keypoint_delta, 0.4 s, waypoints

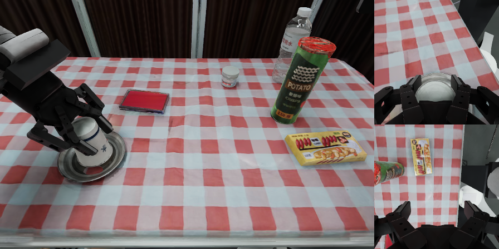R 227 74 235, 2 100 -5, 3 -5 -100, 85. L -169 305 257, 63 76 -18, -26 -1 -96, 50. Camera 377, 1 72 69, 100 -2 0

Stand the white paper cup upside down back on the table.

R500500500 L511472500498501504498501495
